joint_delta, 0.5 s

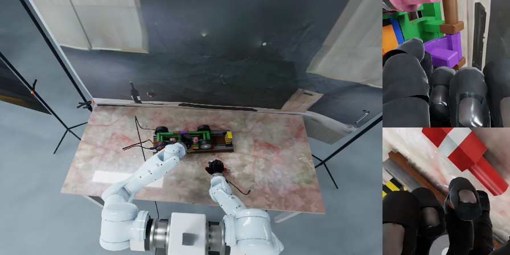R joints -95 -64 54 -98 -106 19 21, 413 -136 15, 22 4 -97, -97 3 -22, 27, tips -31 -123 202, -6 -159 189, -6 -127 125, 12 -123 117, 18 -112 91. L joints 59 -65 -39 -97 116 -32 -31, 527 65 143, 37 34 -86, 70 -72 2, 0, tips 9 138 203, 14 133 181, 4 121 123, 13 120 110, 29 119 94. Camera -91 -23 1274, 54 3 -84, 5 -100 0

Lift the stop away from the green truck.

R491522506429496485553503t501500500i501501500m500500500 L500501499497492488493500t499501500i500500500l500500500
